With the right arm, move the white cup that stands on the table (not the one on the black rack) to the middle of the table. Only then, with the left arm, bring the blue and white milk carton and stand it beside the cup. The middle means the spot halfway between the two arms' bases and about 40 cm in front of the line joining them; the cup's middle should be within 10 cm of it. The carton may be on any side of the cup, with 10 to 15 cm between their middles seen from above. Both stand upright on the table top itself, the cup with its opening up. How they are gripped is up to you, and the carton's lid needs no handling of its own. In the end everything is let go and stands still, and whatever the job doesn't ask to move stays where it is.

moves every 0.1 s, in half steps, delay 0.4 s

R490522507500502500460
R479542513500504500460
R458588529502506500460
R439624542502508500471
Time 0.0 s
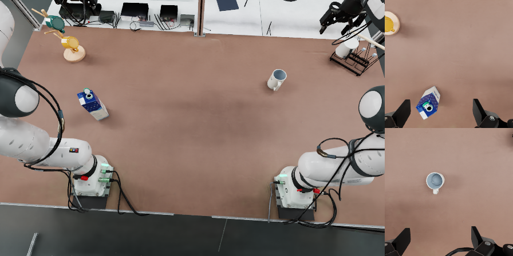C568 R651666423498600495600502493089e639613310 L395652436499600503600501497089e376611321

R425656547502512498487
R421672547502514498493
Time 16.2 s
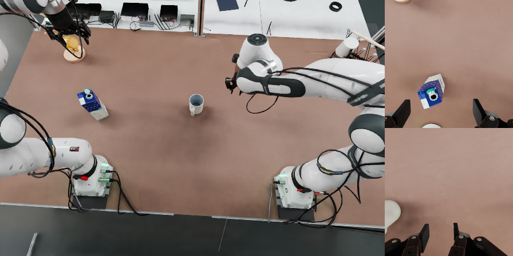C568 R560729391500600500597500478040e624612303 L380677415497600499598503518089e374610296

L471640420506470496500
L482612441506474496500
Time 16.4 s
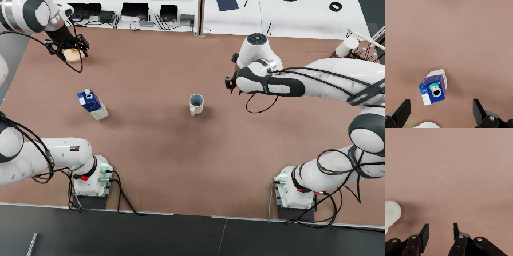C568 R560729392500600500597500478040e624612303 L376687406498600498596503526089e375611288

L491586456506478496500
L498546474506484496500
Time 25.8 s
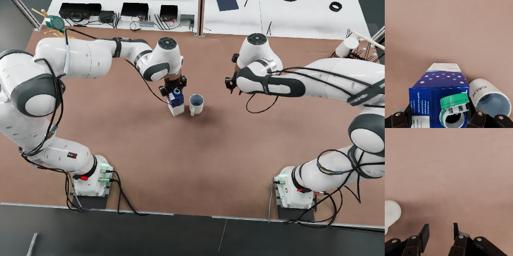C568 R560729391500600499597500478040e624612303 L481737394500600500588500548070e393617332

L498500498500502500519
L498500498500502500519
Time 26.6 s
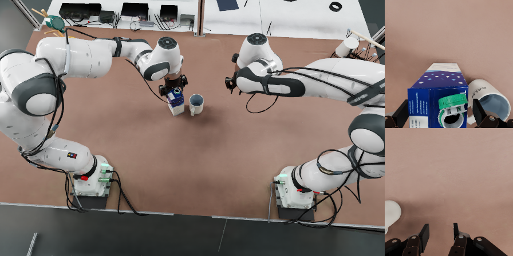C568 R560729391500600500597500478040e624612303 L481738395500600500588500548088e393617333

L457342483
L439372480
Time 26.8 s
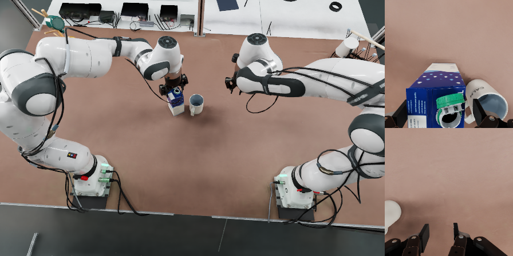C568 R560729391500600500597500478040e624612303 L481736396501600500588499548088e393617333

L429406481
L443448480
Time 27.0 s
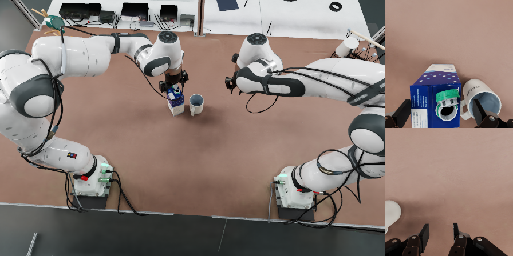C568 R560729391500600500597500478040e624612303 L482729397500600501588499548088e392616330

L461478478
L474498476494500498500
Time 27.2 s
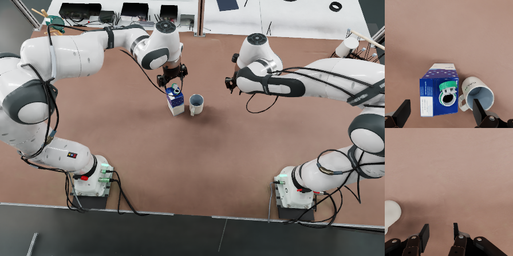C568 R560729391500600500597500478040e624612303 L480718398500600501588499547088e391614325

L482504475492500499500
L484502475494500498500
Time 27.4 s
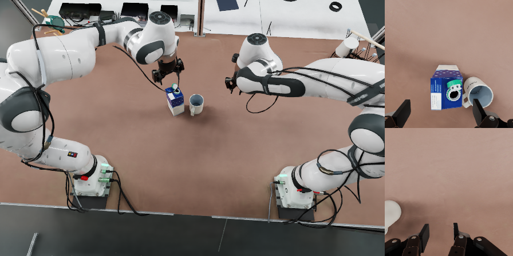C568 R560729391500600500597500478040e624612303 L476710398500600502588499547088e389613320

L486498477494500498500
L487496481
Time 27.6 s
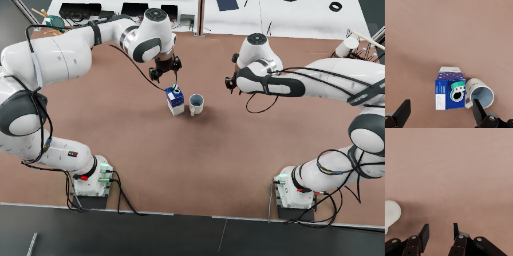C568 R560729391500600500597500478040e624612303 L474708398499600503588499547088e388612318

L487494487
L492494493
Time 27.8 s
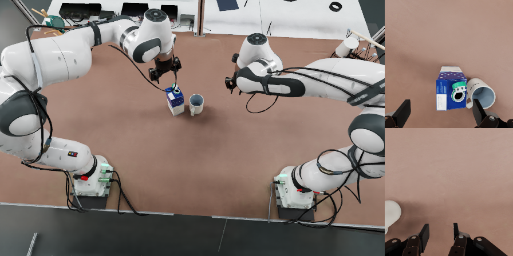C568 R560729391500600500597500478040e624612303 L474709398499600502588500547088e388612317

L496496496
hold
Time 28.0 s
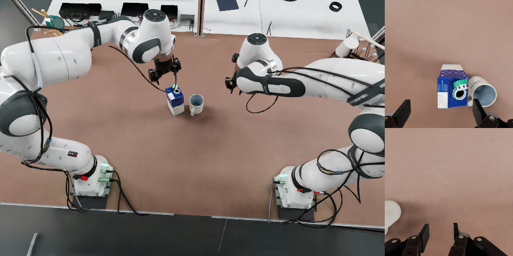C568 R560729391500600500597500478040e624612303 L473710396500600500588500547088e388612317

hold
L504502500
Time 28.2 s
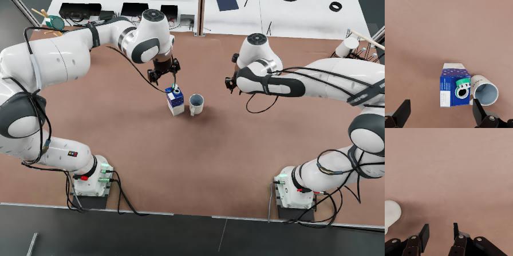C568 R560729391500600500597500478040e624612303 L472709396500600500588500547088e387612316

L504502502
L504502502
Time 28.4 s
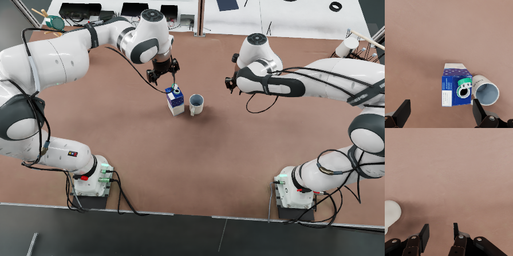C568 R560729391500600500597500478040e624612303 L472709395500600500588500547088e387611315

L504502502
L504502502
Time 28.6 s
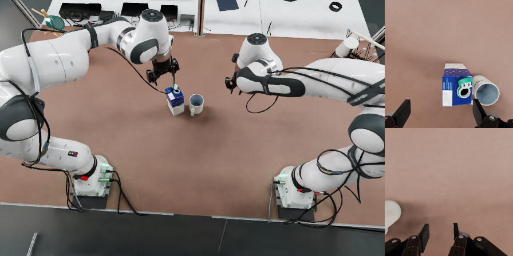C568 R560729391500600500597500478040e624612303 L471709395500600500588500547088e387611314

L504502502
L504502502
L504502502
L504502502
L504502502
L504502502
L504502502
L504500502
L504498502
L502496504
L502496504
L502496504
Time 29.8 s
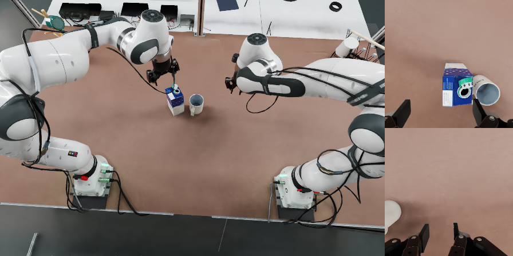C568 R560729391500600500597500478040e624612303 L471709395500600500588501547088e387612315

hold
hold
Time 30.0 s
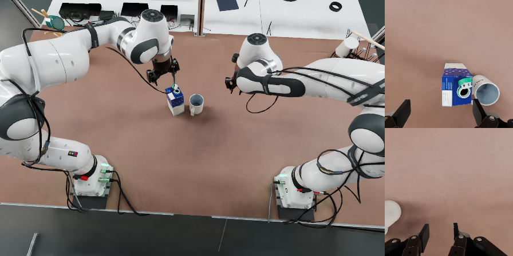C568 R560729391500600500597500478040e624612303 L472709395500600500588500547088e387612315

done
